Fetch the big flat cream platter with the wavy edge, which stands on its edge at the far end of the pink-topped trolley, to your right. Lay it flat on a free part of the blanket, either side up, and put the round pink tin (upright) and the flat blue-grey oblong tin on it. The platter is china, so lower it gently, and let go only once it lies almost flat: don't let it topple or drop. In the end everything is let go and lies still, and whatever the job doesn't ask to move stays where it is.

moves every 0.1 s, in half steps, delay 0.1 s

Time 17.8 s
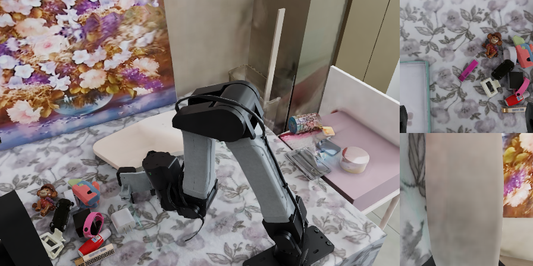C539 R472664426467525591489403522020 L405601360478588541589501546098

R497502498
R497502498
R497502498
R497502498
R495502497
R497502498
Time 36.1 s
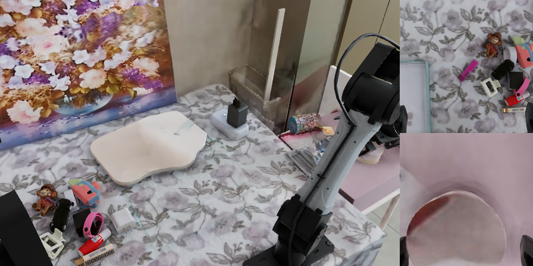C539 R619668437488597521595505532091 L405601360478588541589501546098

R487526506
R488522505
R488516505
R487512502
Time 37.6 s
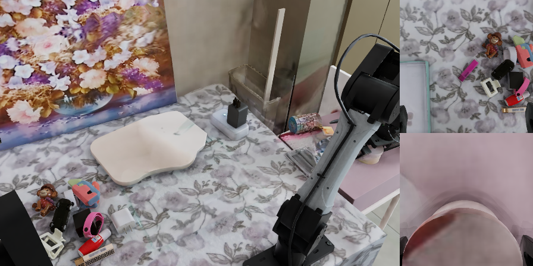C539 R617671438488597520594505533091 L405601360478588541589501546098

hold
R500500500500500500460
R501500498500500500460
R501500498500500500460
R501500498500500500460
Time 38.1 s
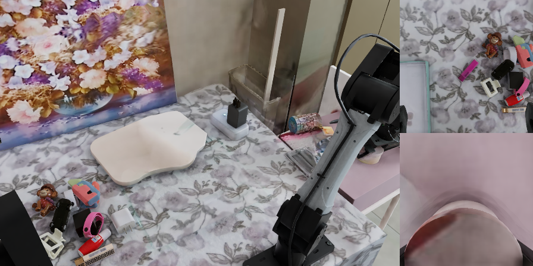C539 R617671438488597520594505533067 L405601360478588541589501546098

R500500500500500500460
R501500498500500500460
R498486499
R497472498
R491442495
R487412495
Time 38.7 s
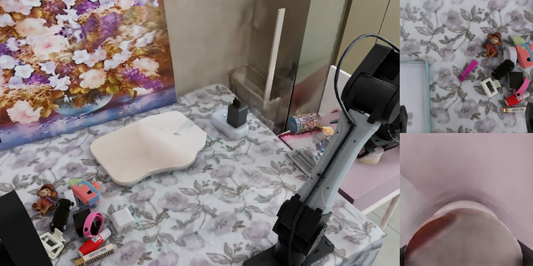C539 R617671438487597520594506533067 L405601360478588541589501546098

R455390494504496498490
R425376498507494495490
R404396497507492495490
R398432491504492498490
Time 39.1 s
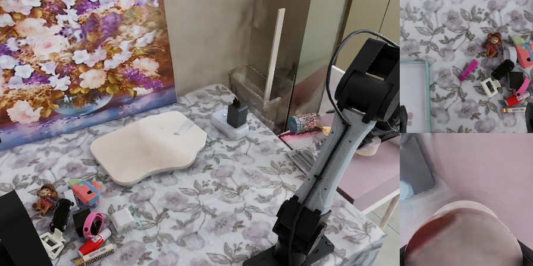C539 R610660438487597519593505535067 L405601360478588541589501546098

R403468487502494501490
R433484488
R439478494504498498490
R439470501509496493490
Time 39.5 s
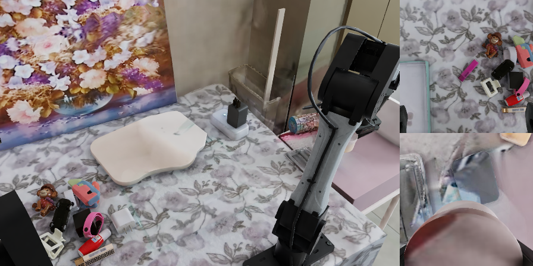C539 R593658435483597516591509540067 L405601360478588541589501546098

R425466502510494492490
R441466505510496494490
R443470506510498494490
R440474504509498496490
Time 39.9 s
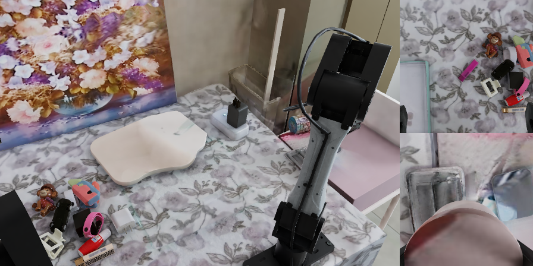C539 R582656434483597515589508545067 L405601360478588541589501546098

R421476500507496495490
R438472503509496496490
R441472505510498494490
R440474504509500496490
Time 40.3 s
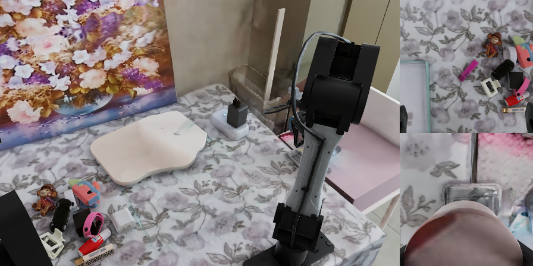C539 R570656434483597514587508549067 L405601360478588541589501546098

R425478502509498496490
R438476503510498499490
R441476505511500497490
R439476506511500497490
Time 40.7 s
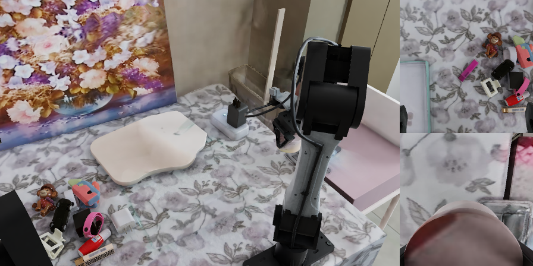C539 R558656433483598514585508552067 L405601360478588541589501546098

R421476505509498496490
R437476505510500499490
R441476505510502499490
R439476506510502499490
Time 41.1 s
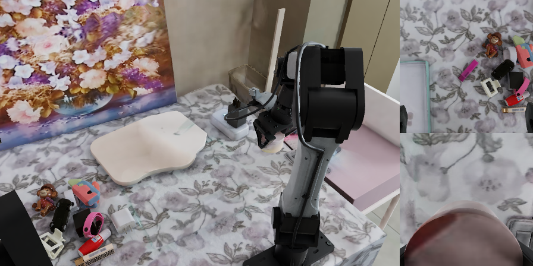C539 R546655432483598513582507556067 L405601360478588541589501546098

R425476505510498499490
R439476506512500500490
R440476507511502502490
R437476509511502502490
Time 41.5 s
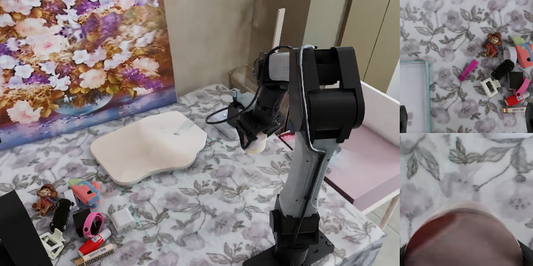C539 R535655431483598512580507559067 L405601360478588541589501546098

R420476511511498502490
R436476514511500502490
R437474521511502502490
R431476527511502502490
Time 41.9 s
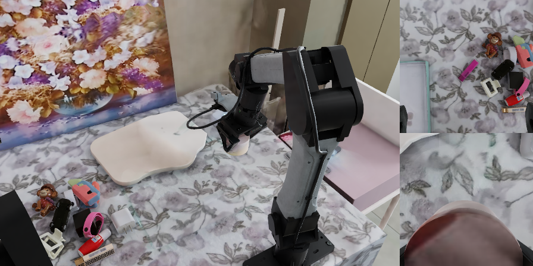C539 R523655429483598511578507562067 L405601360478588541589501546098

R415478527511498502490
R431478522511500502490
R433478523511502502490
R429478526510502503490
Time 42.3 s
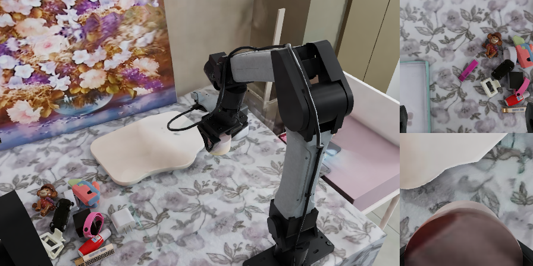C539 R511655429484598511576506565067 L405601360478588541589501546098

R412478527510498503490
R430480524510498503490
R430480524510500503490
R427478522510500503490
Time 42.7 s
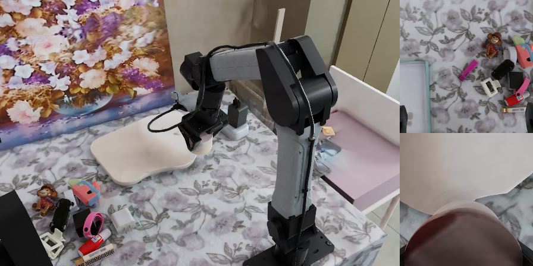C539 R500655430483598510573505568067 L405601360478588541589501546098

R411478525509498505490
R429480519507498504490
R432482518507498504490
R427482518505498503490
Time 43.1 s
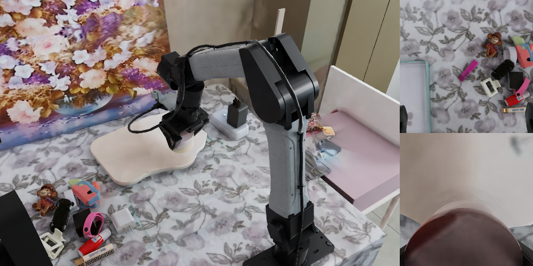C539 R487655432482598511571505571067 L405601360478588541589501546098

R413482518505496503490
R428482516505498503490
R432484513505498503490
R429484514503498502490
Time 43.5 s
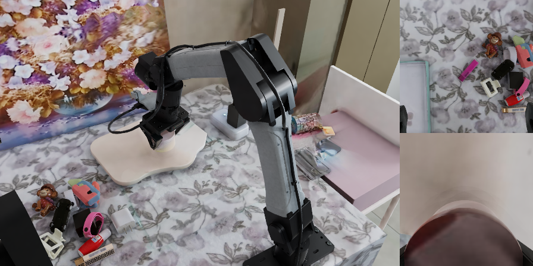C539 R476655433482598510568505573067 L405601360478588541589501546098

R414484517505496503490
R430486512505496503490
R447502508
R461514512504500500490
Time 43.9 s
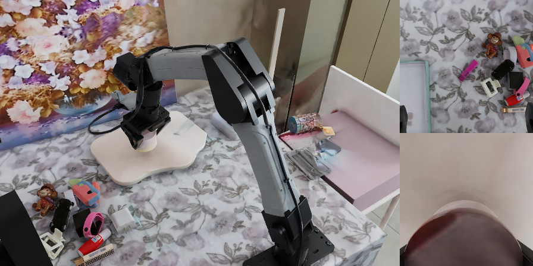C539 R464656433481598510565505576067 L405601360478588541589501546098

R460520516
R462516517
R469508517506500506490
R474500520509500508490
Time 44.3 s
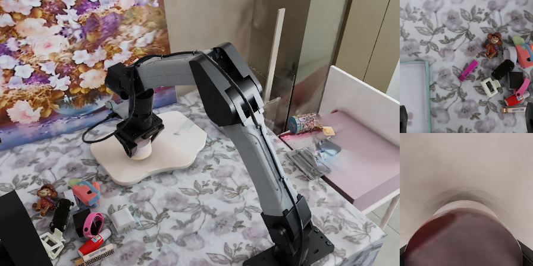C539 R460663433484598507565505576067 L405601360478588541589501546098

R478498522509500508490
R480500518509500508490
R485508514506500506490
R488508512506500506490
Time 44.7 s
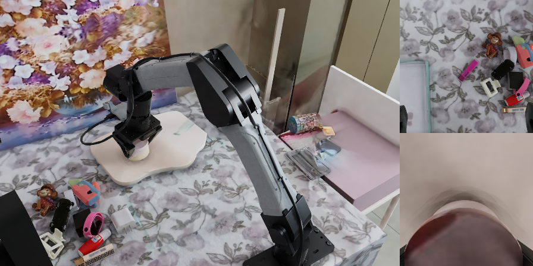C539 R458664434482598509565505576067 L405601360478588541589501546098

R489510510505502503490
R489512510
R490510508505500503531
R493510508503500502531
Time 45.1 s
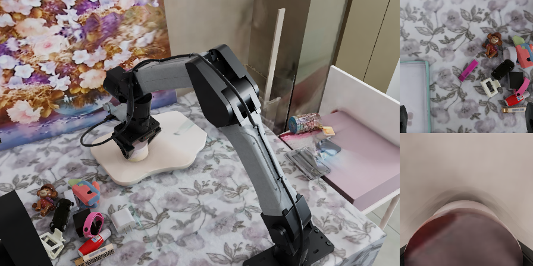C539 R457665434481598510565505576069 L405601360478588541589501546098

R496508507502500501526
R495502509
R493498508
R495496509
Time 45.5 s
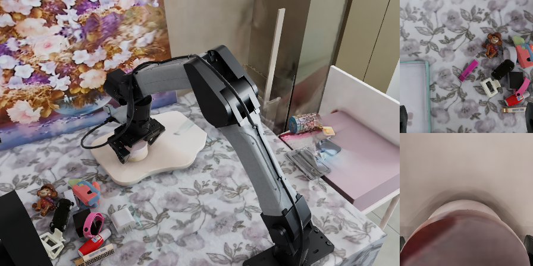C539 R458667434481598509565505576097 L405601360478588541589501546098

R495496509
R495496509
R495496509
R495496509
R495496509
R496496507
R497498505
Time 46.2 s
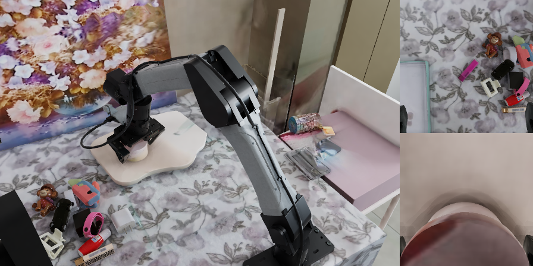C539 R457667434481598510565505576097 L405601360478588541589501546098

R497498505
R497498505
R498498503
R498498503
R498498503
R498498503
R498498503
R498498503
R498498503
R498498503
R498498503
R498496503
R498496503
R498496503
R498496503
R498496503
R498496503
R498496503
R502480501
R504466498
R514440492
R527416486
